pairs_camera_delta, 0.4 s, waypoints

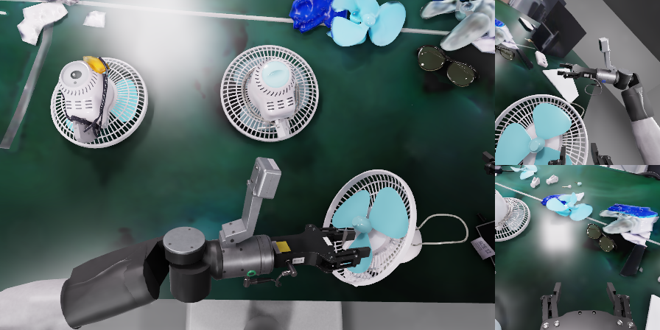R 450 -24 707, -27 -58 77, 93 -36 5, 70. L 166 124 647, 97 -5 24, 23 44 -86, 39. Camera 851, -4 -28 -96

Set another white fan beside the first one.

L: position x=+15 y=+15 z=-5 rotation rx=+1.1 ry=+0.6 rz=+0.8 grip=-1
